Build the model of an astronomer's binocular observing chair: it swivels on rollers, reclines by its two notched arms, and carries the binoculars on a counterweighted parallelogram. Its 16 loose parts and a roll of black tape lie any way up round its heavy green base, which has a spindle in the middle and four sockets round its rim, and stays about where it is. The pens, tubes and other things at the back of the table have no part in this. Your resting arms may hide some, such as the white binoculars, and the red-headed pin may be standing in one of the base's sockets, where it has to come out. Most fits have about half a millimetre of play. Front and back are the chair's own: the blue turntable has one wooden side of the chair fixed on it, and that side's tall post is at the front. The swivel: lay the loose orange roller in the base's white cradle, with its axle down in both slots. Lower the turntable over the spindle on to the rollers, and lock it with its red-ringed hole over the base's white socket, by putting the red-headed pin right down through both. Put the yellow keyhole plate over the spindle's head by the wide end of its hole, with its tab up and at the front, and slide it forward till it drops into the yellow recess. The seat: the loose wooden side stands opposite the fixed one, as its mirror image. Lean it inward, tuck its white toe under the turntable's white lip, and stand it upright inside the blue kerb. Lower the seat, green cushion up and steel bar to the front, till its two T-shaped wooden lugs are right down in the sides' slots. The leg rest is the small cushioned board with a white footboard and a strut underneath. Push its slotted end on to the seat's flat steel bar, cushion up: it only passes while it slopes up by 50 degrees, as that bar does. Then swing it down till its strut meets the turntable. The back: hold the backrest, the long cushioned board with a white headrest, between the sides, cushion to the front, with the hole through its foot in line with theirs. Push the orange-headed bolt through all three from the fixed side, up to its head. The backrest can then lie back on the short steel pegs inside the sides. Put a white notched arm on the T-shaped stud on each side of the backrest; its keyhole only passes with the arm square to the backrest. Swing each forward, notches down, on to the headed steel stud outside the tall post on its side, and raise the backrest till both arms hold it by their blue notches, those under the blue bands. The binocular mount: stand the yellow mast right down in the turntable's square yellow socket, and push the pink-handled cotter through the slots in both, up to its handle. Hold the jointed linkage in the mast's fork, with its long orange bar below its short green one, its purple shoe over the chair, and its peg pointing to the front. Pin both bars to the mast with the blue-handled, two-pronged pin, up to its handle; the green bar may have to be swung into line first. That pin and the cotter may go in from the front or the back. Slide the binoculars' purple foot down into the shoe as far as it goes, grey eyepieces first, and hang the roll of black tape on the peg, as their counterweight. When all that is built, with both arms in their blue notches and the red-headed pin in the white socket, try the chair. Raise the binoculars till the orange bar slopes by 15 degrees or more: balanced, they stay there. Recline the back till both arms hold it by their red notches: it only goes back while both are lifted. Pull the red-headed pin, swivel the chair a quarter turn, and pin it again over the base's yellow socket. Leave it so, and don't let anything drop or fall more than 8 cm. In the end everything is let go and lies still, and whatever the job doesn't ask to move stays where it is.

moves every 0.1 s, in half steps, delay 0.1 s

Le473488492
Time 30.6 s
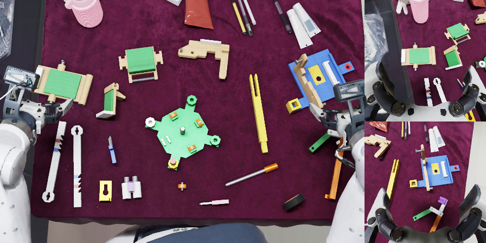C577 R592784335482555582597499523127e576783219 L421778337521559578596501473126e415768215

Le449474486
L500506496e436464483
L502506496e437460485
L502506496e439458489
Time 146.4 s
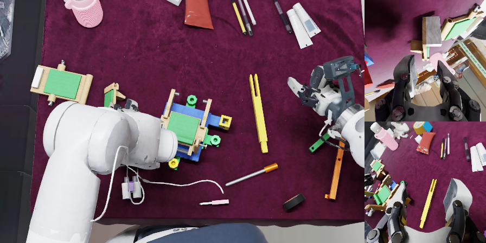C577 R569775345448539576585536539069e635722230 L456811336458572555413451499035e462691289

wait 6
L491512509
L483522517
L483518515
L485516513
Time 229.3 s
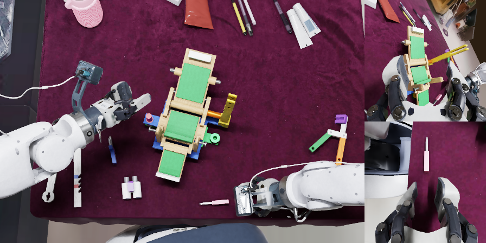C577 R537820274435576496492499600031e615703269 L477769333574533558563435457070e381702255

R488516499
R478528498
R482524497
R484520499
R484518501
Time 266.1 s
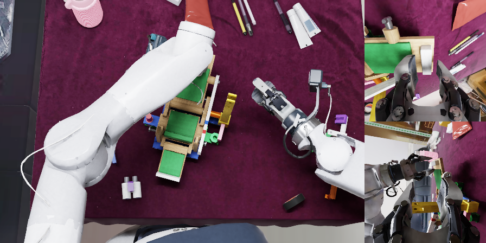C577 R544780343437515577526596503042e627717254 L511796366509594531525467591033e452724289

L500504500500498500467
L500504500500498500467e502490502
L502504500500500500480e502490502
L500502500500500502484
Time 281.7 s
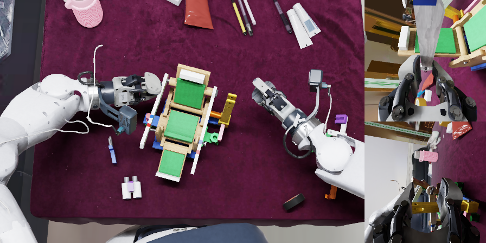C577 R544780343437515577526596502042e627717254 L488788341597517514490591459018e409721280

L512498497
L512500497
L510498497
L506498498
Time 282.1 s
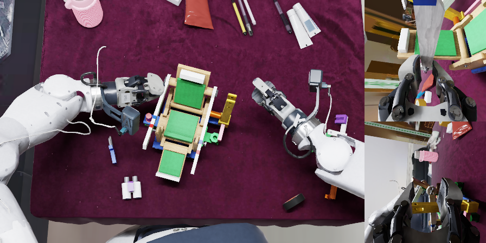C577 R544780343437515577526596502042e627717254 L490788340597517515490591459018e409721280

L504500498
L504500498
L504500498
L504500498
hold
L500500500
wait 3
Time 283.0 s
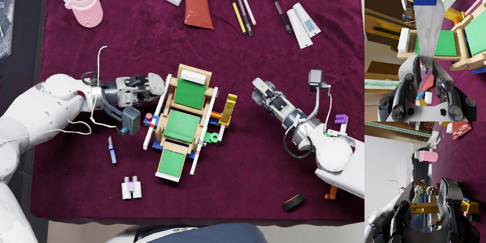C577 R544780343437515577526596502042e627717254 L490788340598517514490591459018e410721280

hold
L500504498514502497490
L498506498526504494490
L496510498529502492490
L498510500531500491490
L496510498531500489490
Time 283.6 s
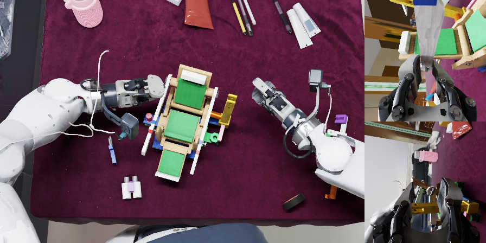C577 R544780343437515577526596502042e627717254 L490789340599509515495598479018e411726280

L496508494529500490490
L496506498518498495490
L498504500
hold
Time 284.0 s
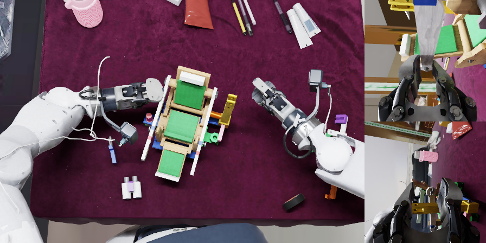C577 R544780343437515577526596502042e627717254 L489790339599502515499600492018e413730279

hold
hold
L498502500508500497490
L498504502516502495490
L498506502518500495490
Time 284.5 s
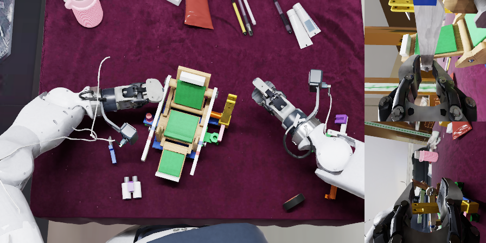C577 R544780343437515577526596502042e627717254 L489791339599500514501600498018e414732279

L500506504520498494490
L498506502520498494490
L498506502518500495490e513536485
L498504504510500497490e507530485
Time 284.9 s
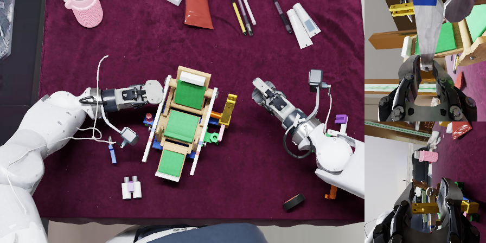C577 R544780343437515577526596502042e627717254 L489792339599495514504599510018e417737278

L501502508
L500502506
hold
hold
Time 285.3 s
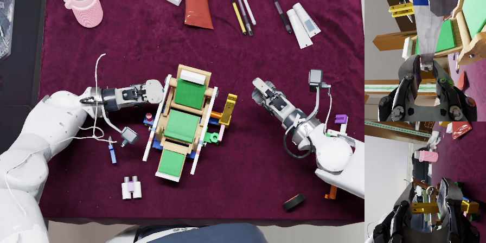C577 R544780343437515577526596502042e627717254 L489792340599493514505599513018e419740276

hold
hold
L498500500498498500514
L498500500500498500512
L498498498500500502510
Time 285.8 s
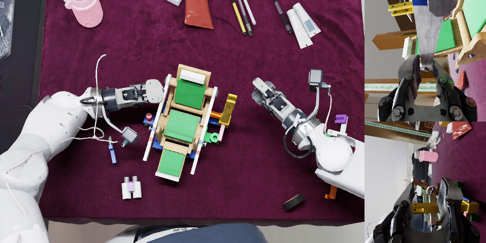C577 R544780343437515577526596502042e627717254 L490792340599493515505599513023e419740276

L498498502
hold
hold
hold
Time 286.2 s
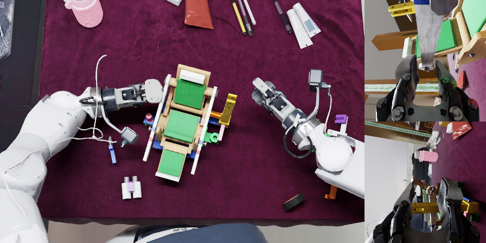C577 R544780343437515577526596502042e627717254 L489792340599494514504599513029e418740276

hold
hold
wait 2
R514510481501504488500 L474502496
R531522459502510478500 L445504492
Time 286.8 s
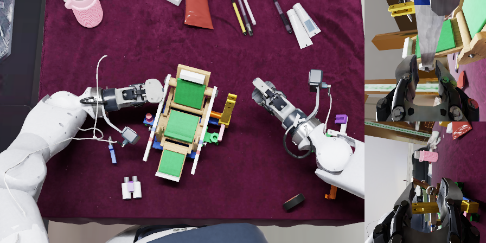C577 R545780342438516577528596503042e627717253 L489792340599494514504599513029e417739276

R545534438504514470500 L424512482499494514500
R550538426503514466500 L421520468498488530500
R558542417503516460500 L438520447498486546500
R561544411505518457500 L457522435497484556500e390382455
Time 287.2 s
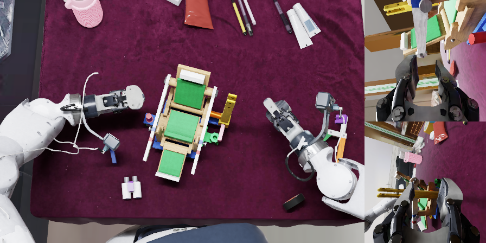C577 R554787330451527583551586502042e632717242 L475796336598509520488599512029e404730273

R563546409505518457500 L468522426495482565500e399390438
R563550407503518458500 L466516430499478566500e414400431
R563550407502518456500 L481504433501482560500
R563552405502518456500 L487510433499484558500
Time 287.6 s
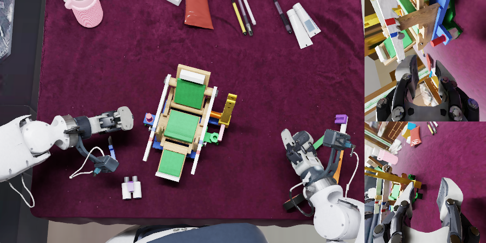C577 R568796313473535590576565498042e636719228 L466803324579552532444583505029e388710264

R563552405504518455500 L487512435497482558500
R560554401502516456500 L487514435497482558500
R556558401500514456500 L487516435499484558500
R560560401500516454500 L489520433497484558500
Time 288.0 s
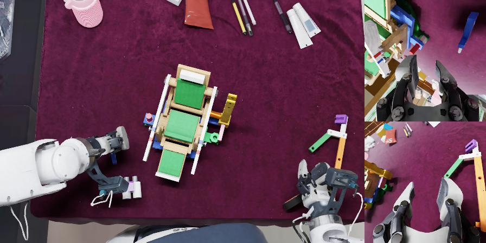C577 R584806293501535594593533487042e635724228 L460807311537583542411544491029e385703261

R558558403502516454500 L491524433495484559500
R556556403502514454500e495576410 L493528434495486559500
R563552437503516462500e496562398 L496540454496490546500e576548574
R575552460505516459500e493554410 L502550472497494532500e578540566
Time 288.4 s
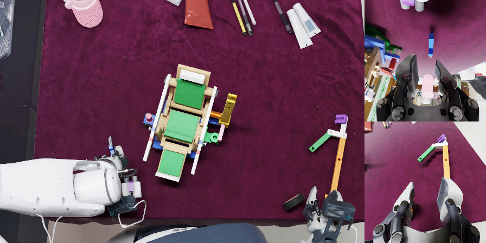C577 R590814282514532594597514481042e633733230 L455812300499591541403508478029e393708270

R568540472503514466500e493536434 L494532495499498518500
R551526480500510478500e496520456 L498514496
R523512486499504490500 L498504500
R506502496
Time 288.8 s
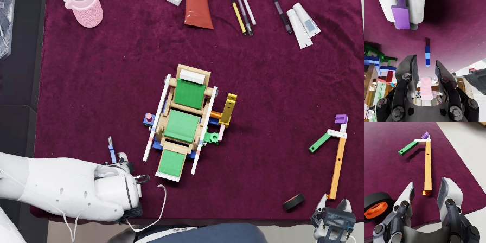C577 R598819278524527593597499475042e632739220 L455817298488591541403498477029e401712277

hold
hold
hold
R503504514 L498518504502500498500
R506506526500502502500 L495534512506502496500
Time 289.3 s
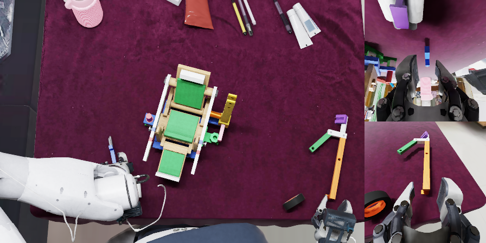C577 R599820278524527593597498475042e632739220 L455818299489590542403499477029e402712278

R507506534 L489544515e530498522
R509508533 L489546515e543492531
R509508533 L491530519
R509508533 L493520515
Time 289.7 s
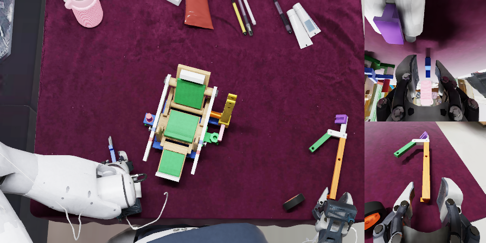C577 R600821283525528593597498474042e631739221 L454826302491590543403501477029e406713280

R504504522 L498510506
R504502520e499502492 L500506502e521490514
R504504520e499502490 L500504500e523486516
R508506519 L497500508
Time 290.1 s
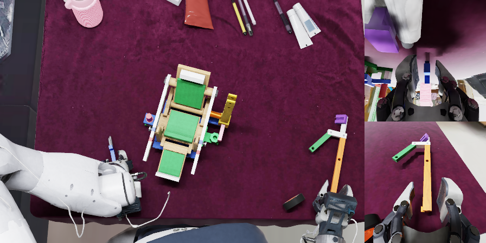C577 R601822288525527593597499475042e631740221 L454828302491590542403500477029e409712282

R505506514 L496502506
R503504514
R503502514 Le515490509
R501502516 Le515488509
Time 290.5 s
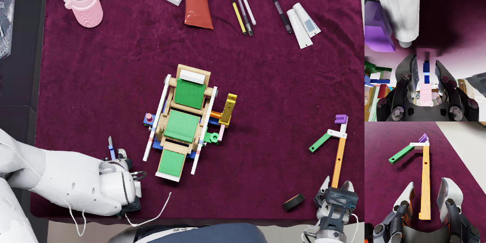C577 R603824290525527593597498474042e631740221 L453828303490590543403500477029e410711283

R501502512 L500496504
R501502510
R500500506500500500460 L500500500500500500472
R498500504500500502460 L500500500500500500472
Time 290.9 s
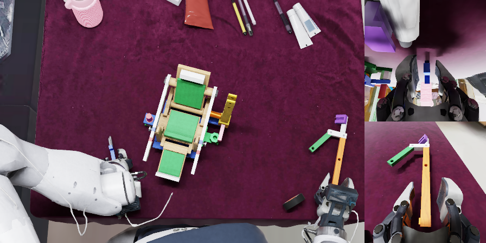C577 R603824292525527593597498474036e631741221 L454828303490590543403500478023e412710284

R498498502500500502471 L500500500500500500483
R498498502500500500486 L500500500500500500491
R500498502500500500486 L500500500500500500491
R500500502500500500486 L500500500500500500491
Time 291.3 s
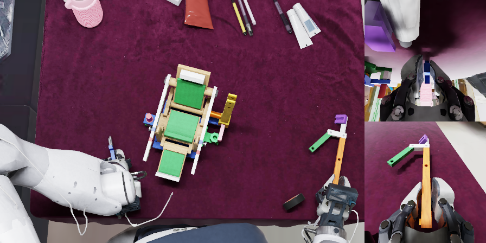C577 R603824292525528593597499474015e631741222 L453828303490590543403500478010e412710284

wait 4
R496480520
R491462541
R485436559498498504490
R479426568497498508490
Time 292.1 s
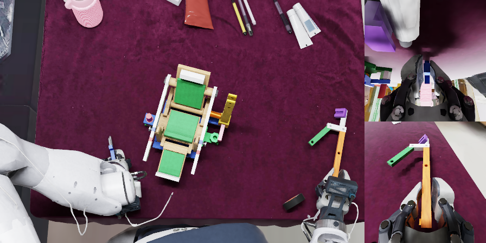C577 R602820297525529592597499475015e632737222 L453828303490590543403500478010e412710284

R469412565486492527490
R458406556476486546490 Le510492505
R459402543472484552490 Le513492507
R459408533470484555490
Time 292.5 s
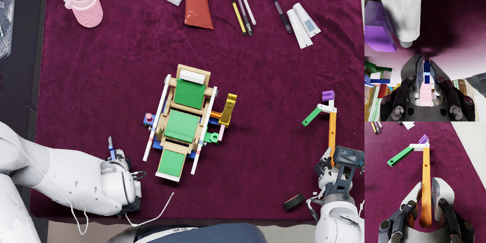C577 R593803309505551586595523481015e636719217 L454828303490590543403500478010e413709285

R462414527470484555490
R464416529472486552490
R468418531472484552490 L500472500
R473418532474484552490 L500444498
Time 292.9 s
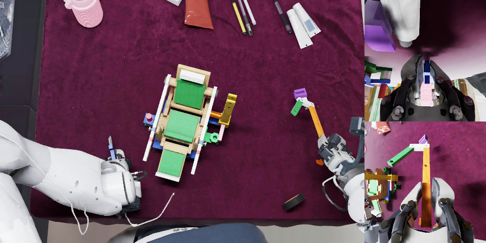C577 R585791311475565571583552482015e636707210 L453827303490590543403500478010e413708285

R479414538476484552490 L502414502
R477414542476484554490 L506400504e489410491
R482410552481484558490 L533390505502506498491e510402495
R485406557485482559490 L550388504504514500491
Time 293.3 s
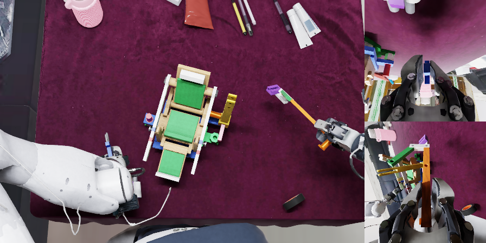C577 R578775317440561552560577478015e636710213 L454811303490590542403500477010e411695283

R478406556491476559490 L574396502504520500491
R468406553497472558490 L587404503506522498491e558414499
R445418535506464552490 L596410502506524498491e576410500
R427430518514456545490 L597412504506524500491
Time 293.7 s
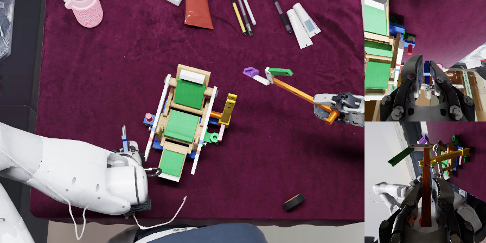C577 R570756325411533533528594481015e635723227 L468792302495590544401500489010e417679282

R404450504519454541490e464544597 L601416504506524500491
R394462501521456536490e454538600 L603418504506526498491e574422476
R393512495512468521490 L605420504506526498491e581414465
R396544500505484512490 L599416510510524499491
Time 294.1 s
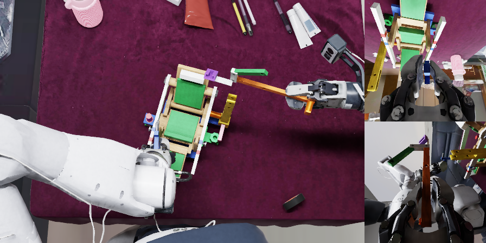C577 R551746325400504505504600499015e628733245 L487777302504589546400501506010e430665280

R428576500498494504490 L601418510508524499491
R454584498 L603420508506524498491e560440453
R482558499 L588436523506518498491e562444453
R492522499 L570448543508514499491
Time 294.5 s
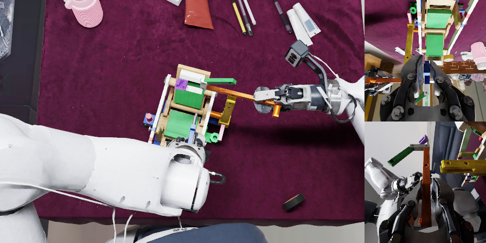C577 R538759325400501500501600501015e622739252 L506762303512587547403501523010e441654273

Re504490502 L539472531504506500491
Re504490502 L515488513e515490489
R502504500 Le511490489
hold
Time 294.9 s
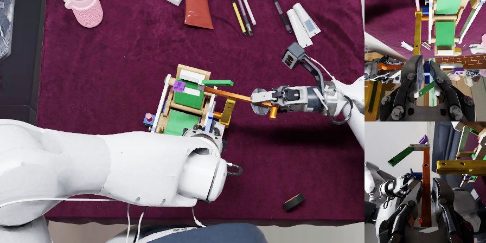C577 R537760325400501500501600500015e622739253 L513757307514586548404501527010e446650270

hold
hold
hold
hold
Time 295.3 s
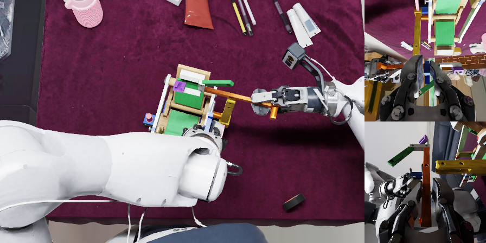C577 R538760325400501500501600500015e622739252 L513757307514586549404501527010e447650269

hold
R504502500502502500490
R506502502504502500490
R504508500
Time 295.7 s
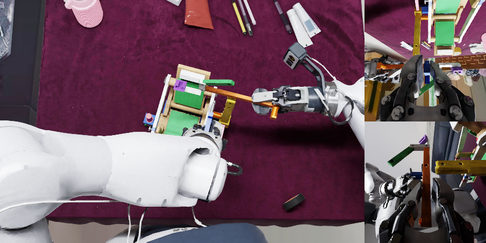C577 R538760326400501502501600501015e622739252 L513757307514586549404501527010e447650269

R500512498
R498514498
R496512496
R496510498
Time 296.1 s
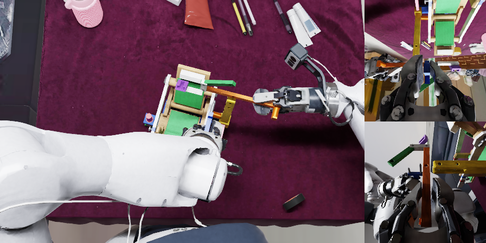C577 R539762326400501502501600502015e622739252 L513757307514586549404501527010e447650269

R498510498
R498510498
R498510496
R496508496
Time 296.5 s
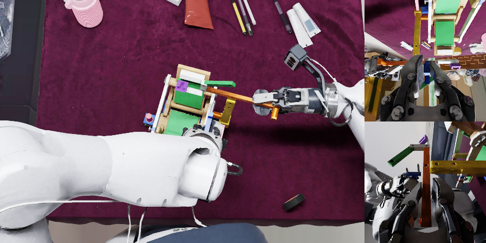C577 R539763326400501502501600502015e621740253 L513757307514586549404501527010e447650269

R498510498
R498514498
R500500500
R500500500500500500490
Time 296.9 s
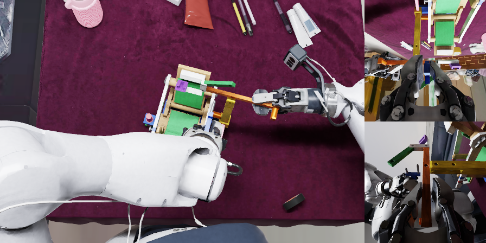C577 R539764326400500502500600502015e621740253 L513757307514586549404501527010e447650269

hold
hold
hold
hold
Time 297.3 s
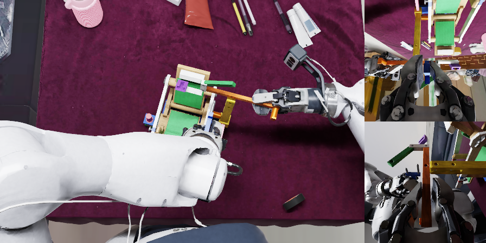C577 R539764326400500502500600502015e621740253 L513757307514586549404501527010e447650269

R498500498498498498490
R496498496496496498490
R496500496
hold
hold
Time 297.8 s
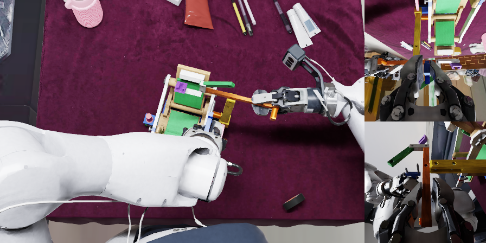C577 R538764326400501501501600501015e621740253 L513757307514586549404501527010e447650269

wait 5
R502502500
R502504500
R502504500
R500504498
R500506498
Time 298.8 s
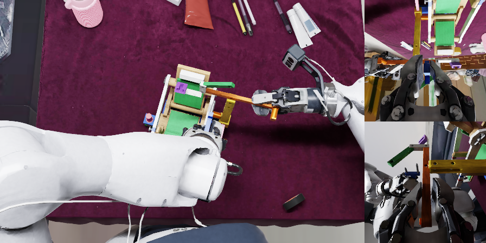C577 R539764326400501500501600501015e620740253 L513757307514586549404501527010e447650269

R500508498
R500510500
R500514500
R500516498
